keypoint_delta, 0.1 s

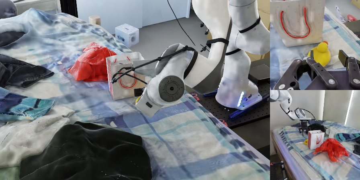R 59 651 955, -13 57 81, 99 0 15, 61. Camera 735, 0 56 83, 100 -1 0

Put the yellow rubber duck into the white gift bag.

R499504506496500499505501501
